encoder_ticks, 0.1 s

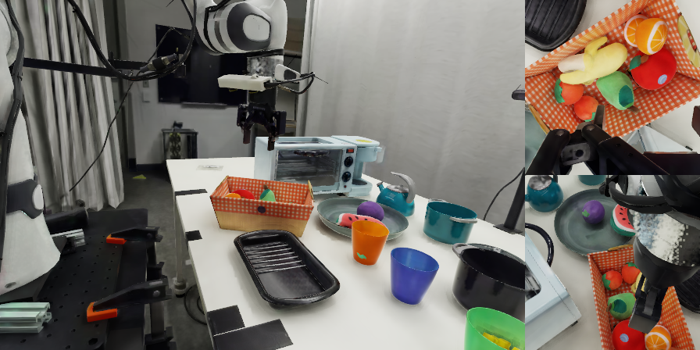R joints 10 5 12 -132 4 139 -10, 481 204 219, -1 6 -100, -49 87 6, 82. Camera 212 -474 347, 37 89 -27, 93 -37 5
2162,2104,2181,541,2088,3628,1930,82

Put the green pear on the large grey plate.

2162,2181,2177,595,2035,3643,1905,83
